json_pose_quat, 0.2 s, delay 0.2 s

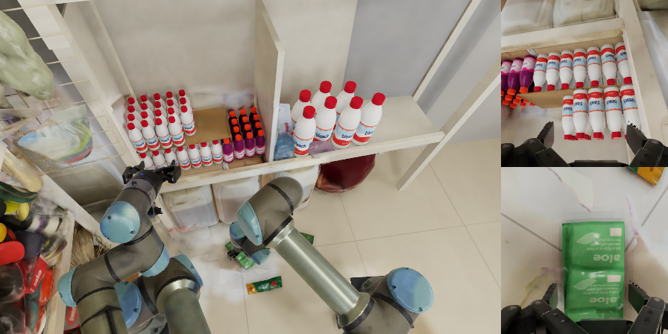R 314 75 18, 0 0 -100, -62 79 0, 87. L 372 300 744, 85 -1 -52, 3 100 1, 87. Camera -131 47 1477, 54 -3 -84, -5 -100 0
{"right": {"position": [0.314, 0.075, 0.018], "rotation": [0.002, 0.327, -0.945, 0.000], "gripper": 0.087}, "left": {"position": [0.372, 0.300, 0.744], "rotation": [0.489, 0.015, 0.872, 0.000], "gripper": 0.087}}

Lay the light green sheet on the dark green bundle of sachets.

{"right": {"position": [0.312, 0.074, 0.006], "gripper": 0.048}}
